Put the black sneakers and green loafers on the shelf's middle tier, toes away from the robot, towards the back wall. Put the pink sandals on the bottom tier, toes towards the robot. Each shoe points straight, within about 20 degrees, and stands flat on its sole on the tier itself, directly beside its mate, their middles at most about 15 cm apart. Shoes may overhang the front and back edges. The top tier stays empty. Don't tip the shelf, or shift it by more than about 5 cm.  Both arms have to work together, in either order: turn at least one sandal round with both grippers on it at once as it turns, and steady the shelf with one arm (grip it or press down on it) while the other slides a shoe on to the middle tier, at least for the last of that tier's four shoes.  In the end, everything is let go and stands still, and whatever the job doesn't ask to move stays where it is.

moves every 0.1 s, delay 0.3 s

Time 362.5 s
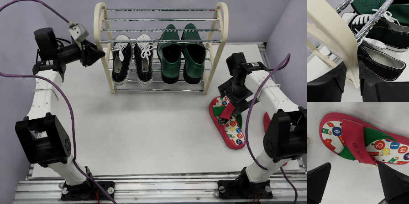C560 R578710365527595516548502412087 L448662398580517557557504418019

R504519501502503498500
R504514501502503498500
R504509501502503498500
R504508500501503498500
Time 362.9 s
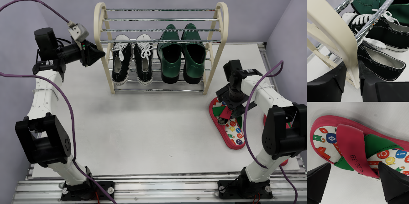C560 R578721365527595515547501412087 L448662398580517557557504418019

R504508498500503498500
R504508497500503497500
R504507497500503497500
R504504498500502498500
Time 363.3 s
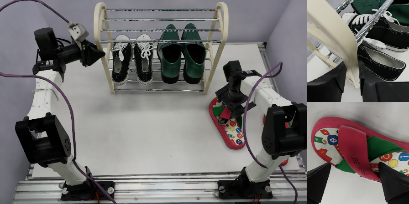C560 R578722366527595516547502412087 L448662398580517557557504418019

R502501500
hold
hold
hold
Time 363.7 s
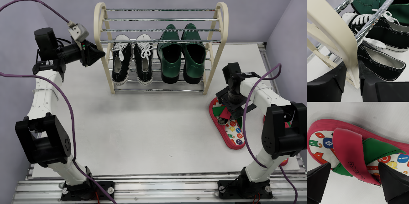C560 R579724365528595515545501411087 L448662398580517557557504418019

hold
hold
R500500499500500500460 L499501501499500500540
R500500499500500500460 L500501501499500500540
R500500499500500500460 L500500500498500499540
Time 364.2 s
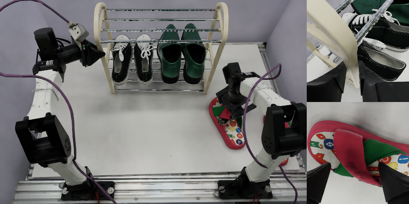C560 R579724365529594516545501411087 L448662398580517557557504418019

R498500500500500501460 L498498497494500495516
R498500499500500501460 L497497496493500493512
R498500499500500501460 L498497496493500493507
R498500500 L500496496494500494500
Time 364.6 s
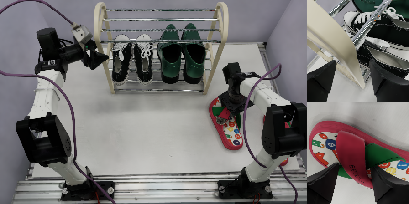C560 R579724365530594516545501411058 L449663399579519558557512418060

R498500500 L500495496495500495500
R498500500 L500495497497500496500
R498500499 L501495498498501497500
R498500500 L500496499
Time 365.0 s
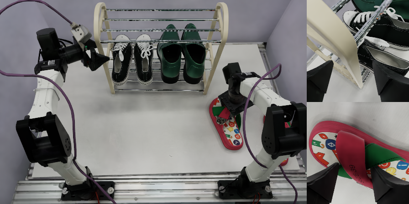C560 R579724365530594516545501411058 L448664399580519558557508418069

R498500499 L495495490500503499500
L490495482500505500500
R499490497498500501490 L478492473501505500500
R499480494497500500490 L469487466502504501500
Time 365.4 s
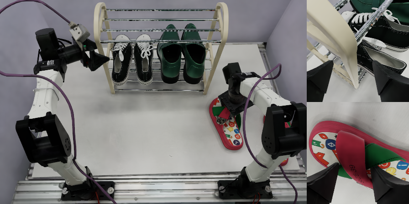C560 R579724365530594516545501411058 L449663398581518556557502418069

R499466493497499500490 L471487464501502502500
R498453492497498500490 L478487462499500502500
R494449487499495500460 L497495455493501502500
R489447483502493500460 L510503450487502502500
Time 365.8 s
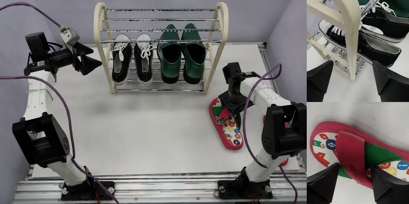C560 R579724365530594516544501410057 L442665394582519554556497417069

R477452467505487501460 L527511440478505502500
R466456455507482501490 L537517432472506503500
R457463445510477501490 L548522427468509504500
R455472436510475501490 L556524424466512505500
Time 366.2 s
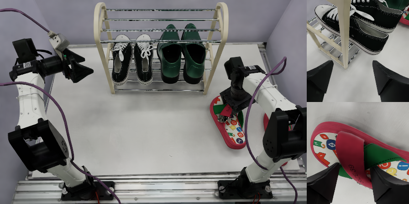C560 R578715363529595513545499410056 L435664384581523555558489419069

R455478435512475502490 L558528423464514506500
R457481438513476502490 L556532424461515506500
R458482441516478504490 L554533426459516507500
R459483444517480505490 L553532427458516507500
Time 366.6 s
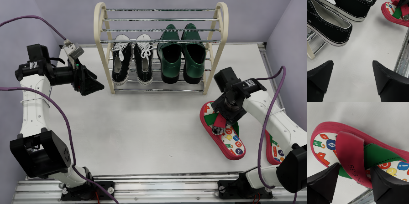C560 R563703345520593530566510426056 L450669364585537538550465421069

R462486446516482507490 L554530428458517508500
R464487449515484509490 L555529430458517508500
R473491460511487508490 L558528435458516509500
R481493470508489506490 L560529440457515510500
